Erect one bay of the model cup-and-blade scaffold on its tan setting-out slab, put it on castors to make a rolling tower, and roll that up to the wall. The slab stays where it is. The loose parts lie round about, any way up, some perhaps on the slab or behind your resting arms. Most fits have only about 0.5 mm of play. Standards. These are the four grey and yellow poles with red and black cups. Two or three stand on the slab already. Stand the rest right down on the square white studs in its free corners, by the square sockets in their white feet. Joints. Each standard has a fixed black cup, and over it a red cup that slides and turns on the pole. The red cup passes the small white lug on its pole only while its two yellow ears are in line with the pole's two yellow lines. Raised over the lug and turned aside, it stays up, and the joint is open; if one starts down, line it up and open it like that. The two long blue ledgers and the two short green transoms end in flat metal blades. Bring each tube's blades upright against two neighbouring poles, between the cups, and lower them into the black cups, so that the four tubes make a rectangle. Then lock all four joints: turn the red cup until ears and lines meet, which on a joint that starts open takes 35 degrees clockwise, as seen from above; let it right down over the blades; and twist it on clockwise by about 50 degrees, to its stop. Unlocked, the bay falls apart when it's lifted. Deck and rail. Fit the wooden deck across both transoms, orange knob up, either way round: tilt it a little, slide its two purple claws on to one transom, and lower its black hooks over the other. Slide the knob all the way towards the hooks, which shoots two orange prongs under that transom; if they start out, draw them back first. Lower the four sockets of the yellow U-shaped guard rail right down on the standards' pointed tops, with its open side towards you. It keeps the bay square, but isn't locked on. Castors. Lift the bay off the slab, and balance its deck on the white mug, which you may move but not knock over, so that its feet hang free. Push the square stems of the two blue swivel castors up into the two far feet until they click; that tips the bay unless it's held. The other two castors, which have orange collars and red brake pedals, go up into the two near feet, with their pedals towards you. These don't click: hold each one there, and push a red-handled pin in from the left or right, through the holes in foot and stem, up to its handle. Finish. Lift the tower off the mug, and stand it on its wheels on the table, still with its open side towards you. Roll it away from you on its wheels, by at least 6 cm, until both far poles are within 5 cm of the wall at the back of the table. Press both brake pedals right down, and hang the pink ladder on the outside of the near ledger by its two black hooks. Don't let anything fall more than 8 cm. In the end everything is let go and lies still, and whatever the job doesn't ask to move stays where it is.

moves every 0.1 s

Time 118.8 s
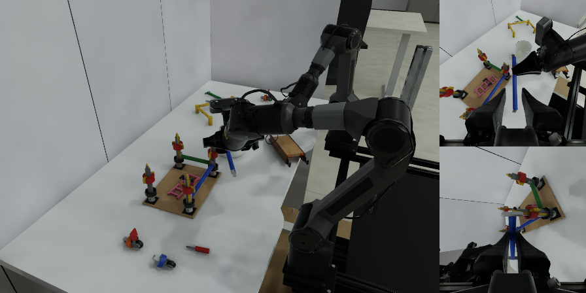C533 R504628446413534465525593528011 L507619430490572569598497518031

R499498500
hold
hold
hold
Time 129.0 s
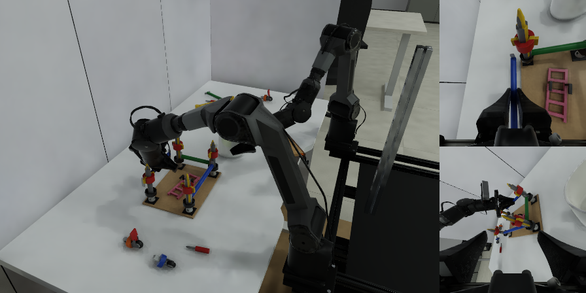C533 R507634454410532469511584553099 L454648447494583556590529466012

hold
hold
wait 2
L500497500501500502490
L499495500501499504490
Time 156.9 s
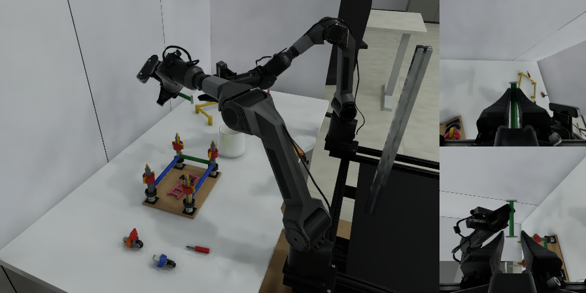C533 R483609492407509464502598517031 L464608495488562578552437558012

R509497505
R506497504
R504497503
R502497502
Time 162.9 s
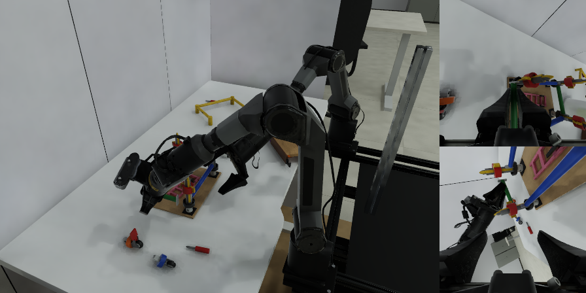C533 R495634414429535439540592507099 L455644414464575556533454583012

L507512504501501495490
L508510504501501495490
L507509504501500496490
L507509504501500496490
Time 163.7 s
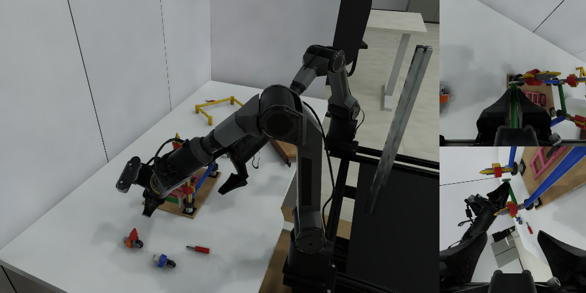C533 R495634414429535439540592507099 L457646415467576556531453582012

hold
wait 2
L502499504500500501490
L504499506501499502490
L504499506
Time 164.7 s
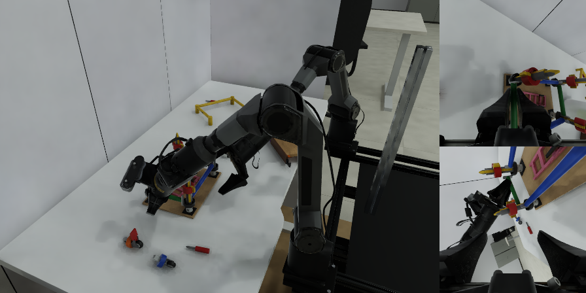C533 R495634414429536439540592507099 L458647417466575556530452583012

L503496506
L504496505
L504496505
L504497505
L504497505
L504496505
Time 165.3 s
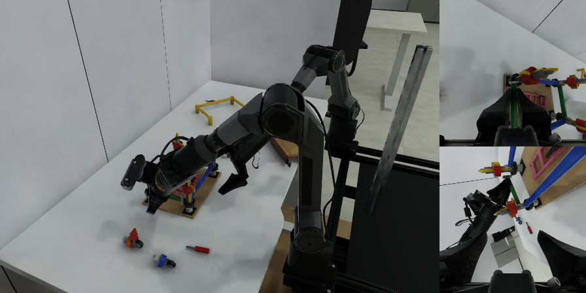C533 R495634414429536439540592507099 L458647418464576555530454583012

L504497505
L503498504
L503499503
L503500502
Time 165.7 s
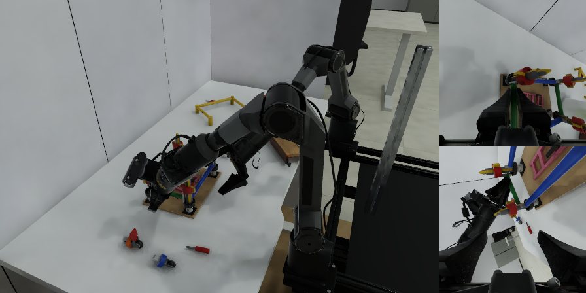C533 R495634414429536439540592507099 L459646420466575557531452582012

hold
L496499495
L496500496
L496500496
L497500496
L497500497
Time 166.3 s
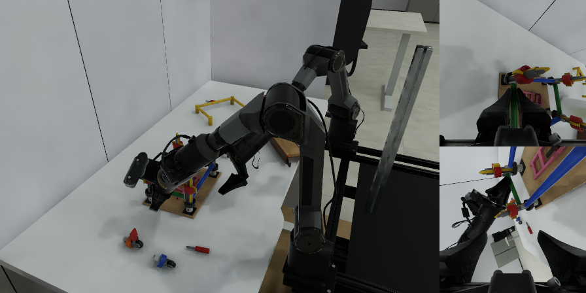C533 R495634414429536439540592507099 L460646420466575557531452582012

L497499498
L498499498
L498500499
L498500499
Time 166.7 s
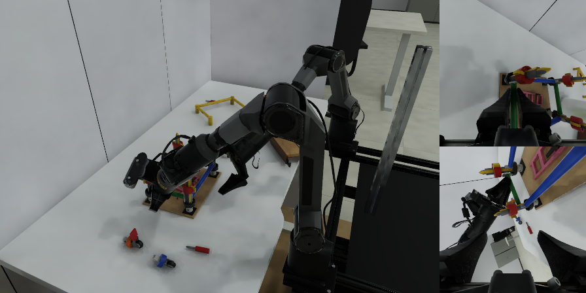C533 R495634414429536439540592507099 L460646420466575557531452582012

hold
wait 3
L501499504
L502499507499500501490
L501499507
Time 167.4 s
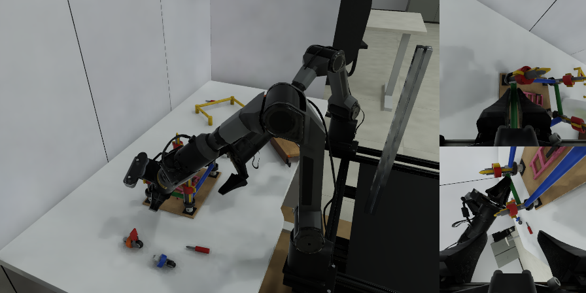C533 R495634414429536439540592507099 L459647420466575557531452582012

L502499506
L502499504
L501501503
L501505502
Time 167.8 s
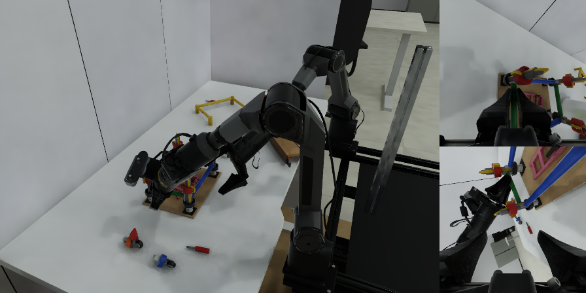C533 R495634414429536439540592507099 L459647421465575556531453583012

L502505502
L502507502
L503511502
L503511502
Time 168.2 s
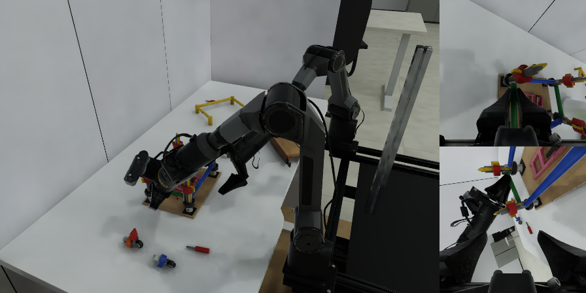C533 R495634414429536439540592507099 L459646421464574556533453582012

L503511502
L503511501
L503511501
L503511501
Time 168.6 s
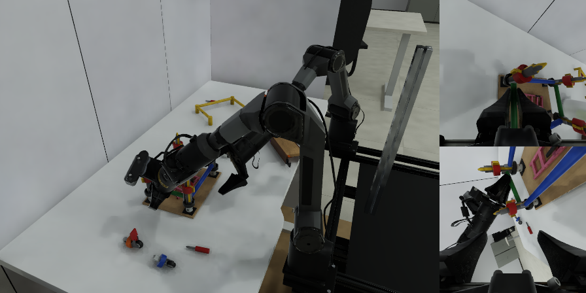C533 R495634414429536439540592507099 L459646421464574557533453582012

L503510501
L503510501
L503507500
L502504499
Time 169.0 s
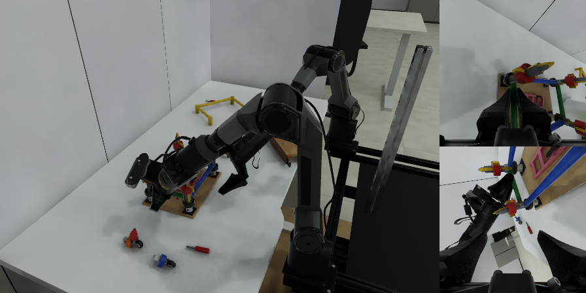C533 R495634414429536439540592507099 L459648422465574557532453582012

L502502499
L502502499
L502502499
L502502499
L502502499
L502502500
L501501500
L501501499
L501502499
L501501500
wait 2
L501497501500499503490
L500493502500499506490
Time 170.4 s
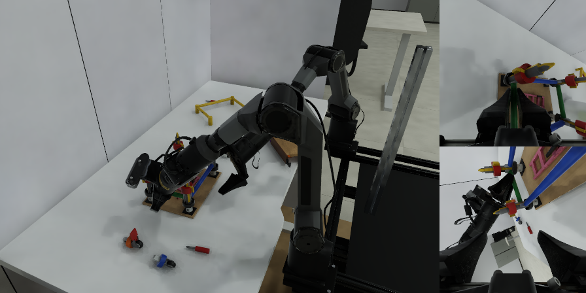C533 R495634414429536439540592507099 L459649422463574556531453583012

L498493496500499505490
L495493492500500504490
L494493490
L494493490
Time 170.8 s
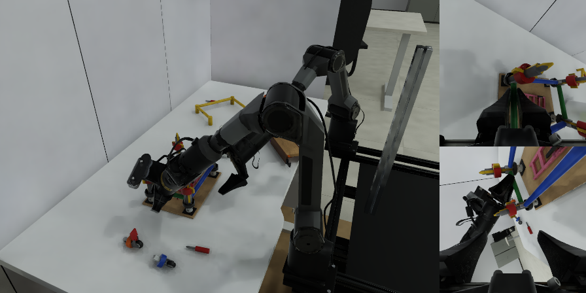C533 R495634414429536439540592507099 L460649421462574556531454583012

L493493488
L492493488500500503490
L491493487500500503490
L490493486499500504490
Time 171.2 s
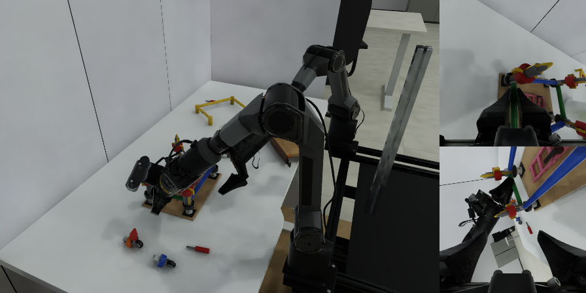C533 R495634414429536439540592507099 L459649419463573557531452582012

L490493486499501504490
L490493488498501504490
L490493490498501505490
L490492492498500505490
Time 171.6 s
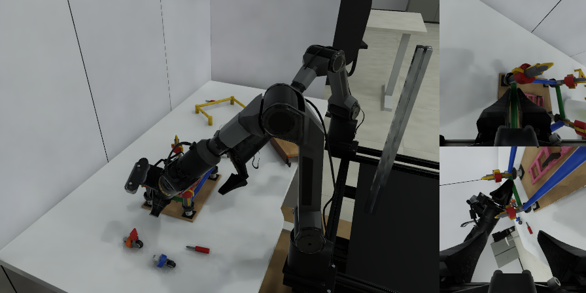C533 R495634414429536439540592507099 L459649418463573557530451582012

L490492492498500505490
L490492492498500505490
L490493492498500505490
L491493493498500505490
L492493495498500504490
L493494497499500503490
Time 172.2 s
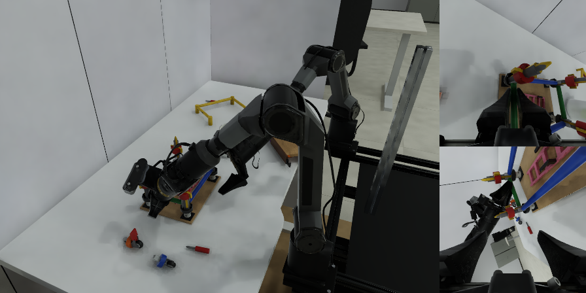C533 R495634414429536439540592507099 L459648416462573556532453582012

L494494499
L496495500
L497496501
L498496501
L498497501
L498497501
L498497501
L498497501
L499498501
L499498501
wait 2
L498498496
L497497492
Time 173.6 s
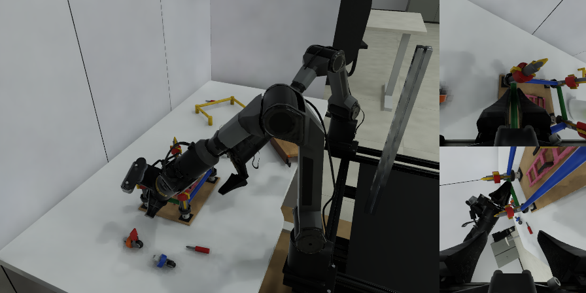C533 R495634414429536439540592507099 L457648415461573556533455583012

L497497493
L498498492
L499499492
L500500492500502500490
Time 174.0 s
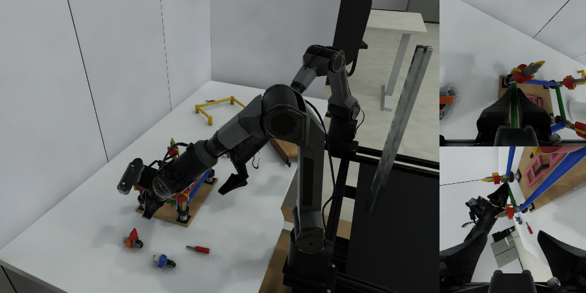C533 R495634414429536439540592507099 L455646412459572555532455583012

L500501491
L504502495500504498490
L509503500501505496490
L512505505501506496490
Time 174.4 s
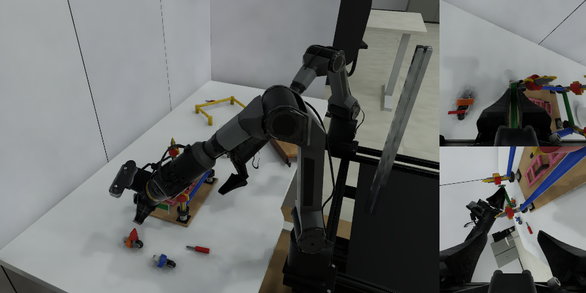C533 R495634414429536439540592507099 L451644407454572552531459586012

L515507508502506495490
L515507510503506495490
L515507511503505494490
L516507511503506494490
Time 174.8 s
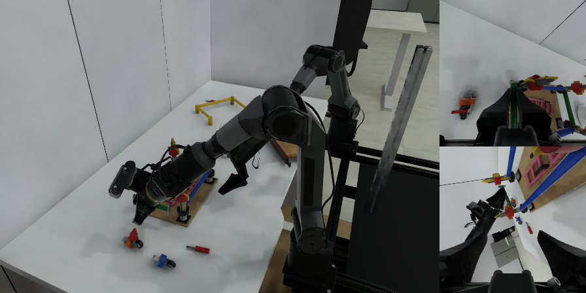C533 R495634414429536439540592507099 L451644407454572552532459585012

L515507511503505494490
L513507509502504495490
L510507506501503496490
L508506504500502497490
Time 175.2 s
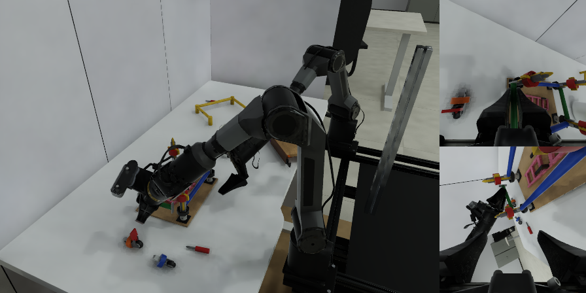C533 R495634414429536439540592507099 L453645408458572555534456583012

L505505502
L503504501
L501502500
hold
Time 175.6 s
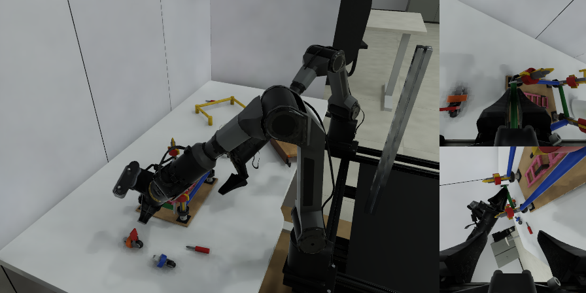C533 R495634414429536439540592507099 L454646409460573555534456583012

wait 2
L500501502503499500490
L500502503505499500490
L501501506505499500490
L501499507503499501490
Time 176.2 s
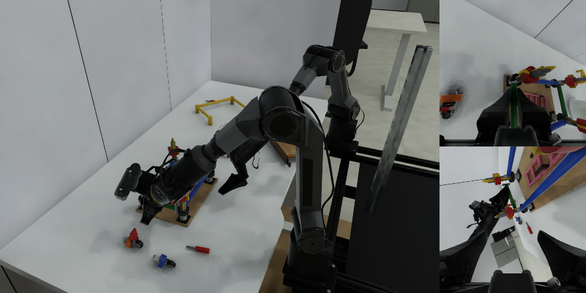C533 R495634414429536439540592507099 L455647410460572557533453582012

L501497507
L501497507
L501497506
L502497506
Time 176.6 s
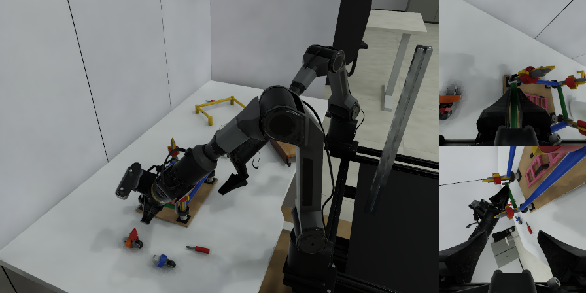C533 R495634414429536439540592507099 L455647411459572557533454582012

L502497506
L502497506
L502497505
L502497505
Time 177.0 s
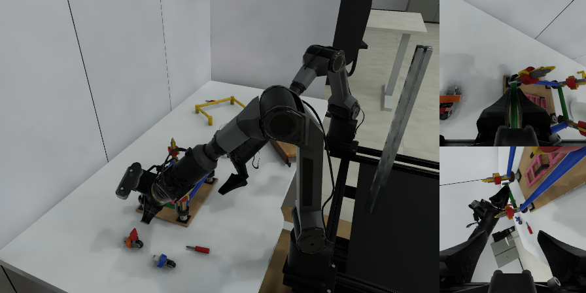C533 R495634414429536439540592507099 L455647411459572556532454583012

L503497505
L503497505
L502498504
L502499503
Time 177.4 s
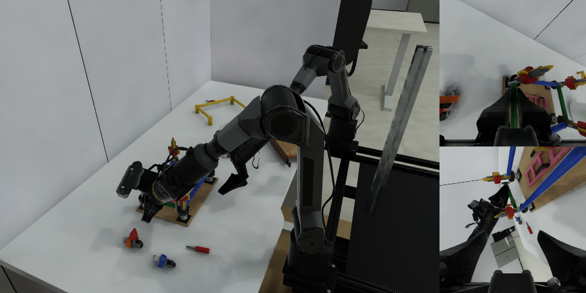C533 R495634414429536439540592507099 L455647411458571557533454582012

L502499502
L502500502
hold
hold
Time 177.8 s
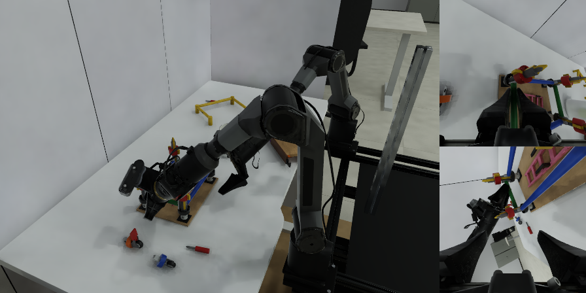C533 R495634414429536439540592507099 L457646414461570559534451580012

L496500495
L494500492499498501490
L494500493
L494498492499497503490
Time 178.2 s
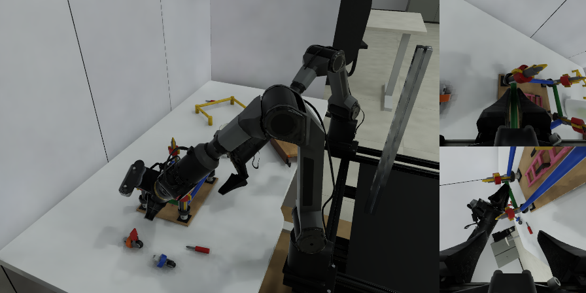C533 R495634414429536439540592507099 L457646414461570559533451580012

L493497491499496504490
L493496490499496505490
L495496491499496504490
L497497494499498503490
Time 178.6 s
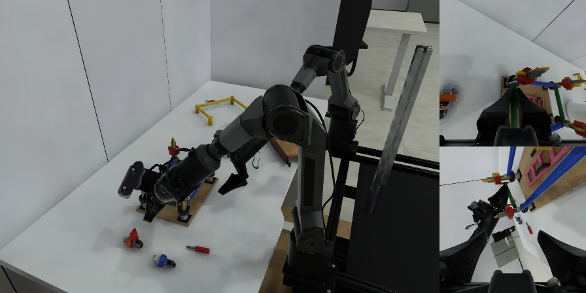C533 R495634414429536439540592507099 L456646412457569558532451581012

L498498496
L498499497
L498499497
L498499497
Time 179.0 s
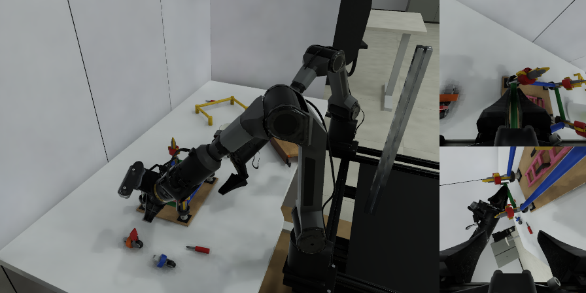C533 R495634414429536439540592507099 L455646411456569558532452582012

L498499497
L499499498
hold
hold
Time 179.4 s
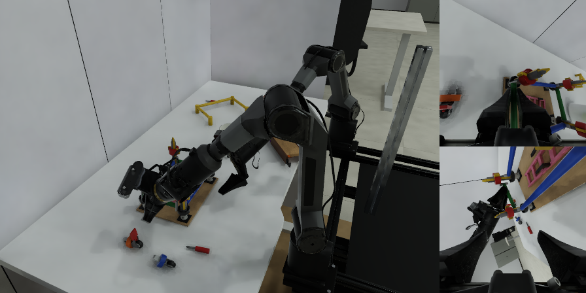C533 R495634414429536439540592507099 L455645411455569557532453582012

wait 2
L501501502501501498490
L502502504503502496490
L502502504503502496490
L502502504502502497490
L500501503
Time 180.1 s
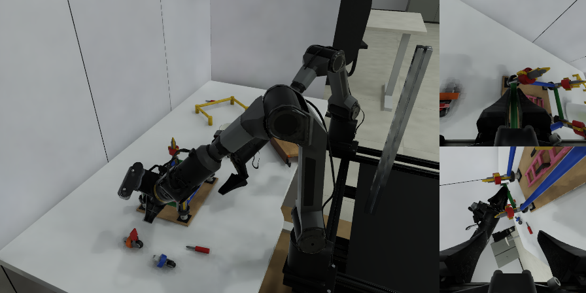C533 R495634414429536439540592507099 L456645411457569558530450581012

L500501503
L500501503
L499501503
L500501502
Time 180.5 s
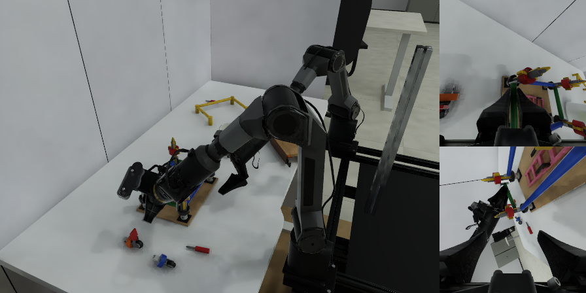C533 R495634414429536439540592507099 L456646411458569559531450581012

hold
hold
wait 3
L501500504
L502501508501501500490
